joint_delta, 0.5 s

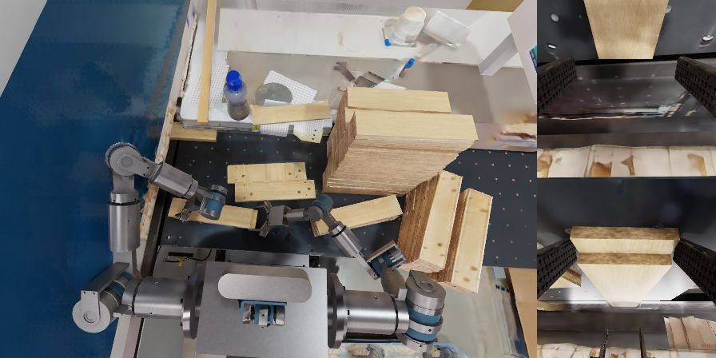R joints 125 -81 -135 -86 59 71 138, 312 81 9, 5 69 -73, -100 7 -1, 91. L joints -30 91 -146 118 68 85 -7, 339 391 95, 4 60 -80, -100 8 0, 91. Camera 56 2 1241, 35 1 -94, 6 -100 1

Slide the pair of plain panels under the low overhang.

R497505504497504502499487 L500500500500500500500502
